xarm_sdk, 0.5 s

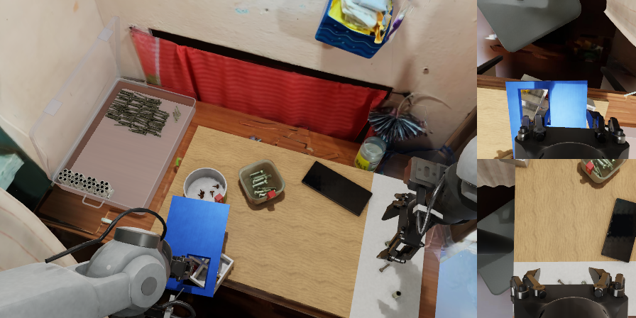R 288 -301 183, 9 15 -99, 84 -54 -1, 79. L 367 95 122, 27 -12 -96, 46 89 2, 59. Camera 123 27 896, 49 -14 -86, -27 -96 0
right.set_servo_cartesian([288.3, -300.5, 182.8, -179.7, -9.8, 57.2])
right.set_gripper_position(754)
left.set_servo_cartesian([367.3, 95.1, 122.5, 179.1, 17.0, 152.6])
left.set_gripper_position(562)

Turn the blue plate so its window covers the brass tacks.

right.set_servo_cartesian([288.4, -300.4, 182.8, -179.7, -9.8, 57.2])
right.set_gripper_position(763)
left.set_servo_cartesian([385.1, 101.9, 125.9, 175.0, 17.4, 130.6])
left.set_gripper_position(175)
